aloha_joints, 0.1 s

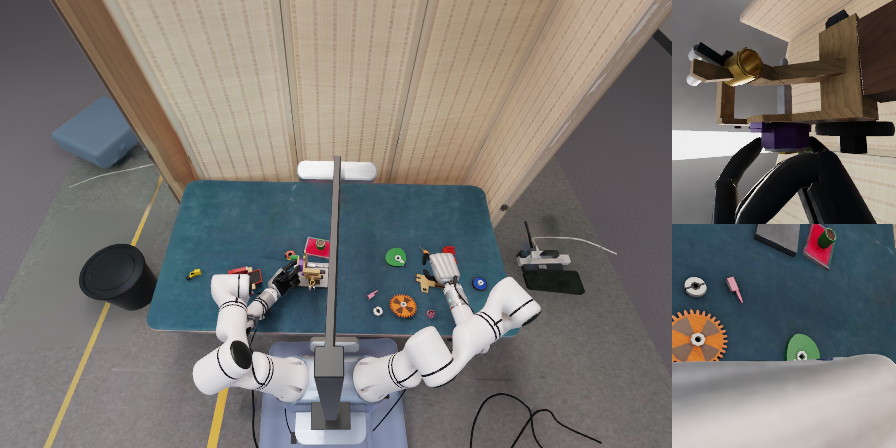R joints 33 -62 -18 -108 -69 93 -11, 370 -329 204, 32 60 -73, 89 6 44, 14, tips -22 99 116, -42 111 144, -35 73 84, -48 74 69, -61 80 56. L joints -70 -107 42 -80 37 87 231, 411 117 146, 58 -47 66, 74 -3 -67, 44, tips 30 87 120, 52 128 139, 44 73 82, 57 75 69, 70 80 55. Camera -156 -2 1303, 54 -1 -84, -1 -100 1
[-1.224, -1.867, 0.741, -1.395, 0.639, 1.514, 4.038, 0.42, 0.030, 0.087, 0.120, 0.052, 0.128, 0.139, 0.044, 0.073, 0.082, 0.057, 0.075, 0.069, 0.070, 0.080, 0.055, 0.571, -1.076, -0.318, -1.878, -1.204, 1.620, -0.201, 0.13, -0.022, 0.099, 0.116, -0.042, 0.111, 0.144, -0.035, 0.073, 0.084, -0.048, 0.074, 0.069, -0.061, 0.080, 0.056]

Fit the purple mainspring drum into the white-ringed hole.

[-1.245, -1.842, 0.751, -1.432, 0.650, 1.492, 4.023, 0.00, 0.030, 0.087, 0.120, 0.052, 0.127, 0.139, 0.044, 0.073, 0.082, 0.057, 0.075, 0.069, 0.070, 0.080, 0.055, 0.667, -1.107, -0.282, -1.862, -1.066, 1.502, -0.269, 0.56, -0.027, 0.091, 0.127, -0.043, 0.125, 0.148, -0.035, 0.073, 0.084, -0.048, 0.074, 0.069, -0.061, 0.080, 0.056]
